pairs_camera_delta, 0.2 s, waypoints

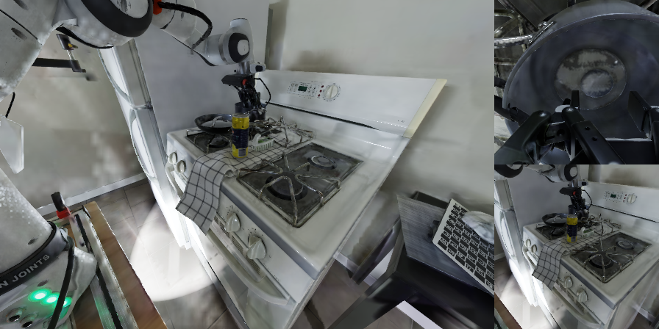R 18 -284 814, 14 75 65, -66 -42 63, 52. Camera 282, 4 -85 -53

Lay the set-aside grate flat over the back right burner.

position x=-4 y=-32 z=-34 rotation rx=-0.1 ry=+0.2 rz=+0.6 grip=+1
